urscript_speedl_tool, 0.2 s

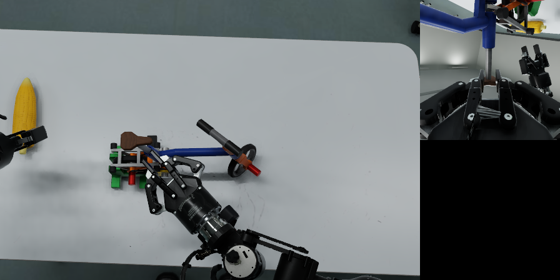R -113 857 227, -66 14 74, -70 22 -68, 22. L -390 933 302, 15 85 51, 94 -27 18, 71. Camera 1044, 0 95 30, 100 0 0

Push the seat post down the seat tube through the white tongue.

speedl(in_tool([0.000, 0.000, 0.000, 0.00, 0.00, 0.00]), a=5) # right
rq_move(189) # right
speedl(in_tool([0.035, -0.083, 0.084, 0.32, 0.03, 0.39]), a=5) # left
rq_move(44) # left
